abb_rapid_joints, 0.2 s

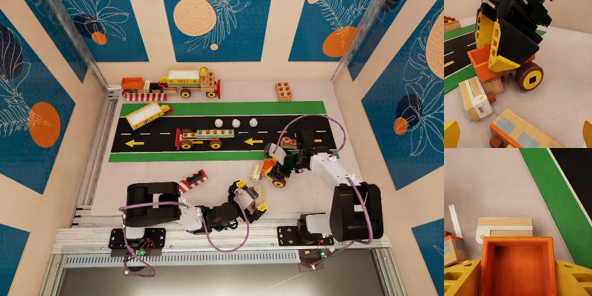R joints 3 75 39 -35 -38 -58, 248 -192 76, 22 63 -75, 93 -36 -3, 51. L joints -84 110 35 59 -32 -7, 133 -122 82, 61 -76 -23, -78 -62 -1, 92. Camera -166 -1 943, 50 -1 -87, -1 -100 0
T_ROB_R: MoveAbsJ [2.9,75.2,39.4,-34.9,-38.3,-58.5], vmax, fine, tool0;
T_ROB_R: g_MoveTo 51.5;
T_ROB_L: MoveAbsJ [-84.2,109.8,35.5,58.9,-31.8,-7.3], vmax, fine, tool0;
T_ROB_L: g_MoveTo 92.0;

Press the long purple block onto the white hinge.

T_ROB_R: MoveAbsJ [3.0,74.1,40.8,-36.5,-38.9,-58.6], vmax, fine, tool0;
T_ROB_R: g_MoveTo 10.9;
T_ROB_L: g_MoveTo 93.0;
